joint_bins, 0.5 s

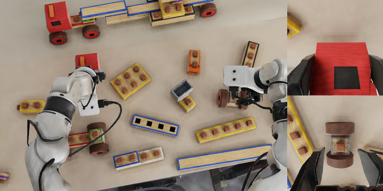R joints -77 -64 71 51 24 -2 81, 333 -258 73, 4 26 -97, 98 -18 -1, 46. L joints -99 36 -108 50 42 -42 -22, 431 131 54, 47 0 -88, 0 100 0, 64. Camera 70 17 929, 31 -3 -95, -10 -100 0

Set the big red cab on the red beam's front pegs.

128 128 128 128 128 128 128 149 105 168 134 68 111 129 94 72
